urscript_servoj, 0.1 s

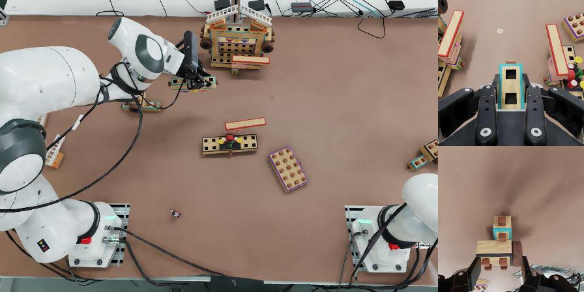R joints -50 37 -3 -97 9 89 8, 305 -861 96, -33 63 -71, -90 -44 3, 56. L joints -50 7 18 -127 -65 143 103, 479 111 234, 5 -65 -76, -100 -8 0, 32. Camera -49 58 1044, 33 1 -95, 1 -100 -1
servoj([-0.8736, 0.6392, -0.0459, -1.6904, 0.1579, 1.5526, 0.1396]) # right
rq_move(94) # right
servoj([-0.8793, 0.1281, 0.3144, -2.2082, -1.1398, 2.4965, 1.7961]) # left
rq_move(163) # left

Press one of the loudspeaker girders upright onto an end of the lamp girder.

servoj([-0.8786, 0.6933, -0.0372, -1.7030, 0.1637, 1.6204, 0.1113]) # right
rq_move(95) # right
rq_move(254) # left
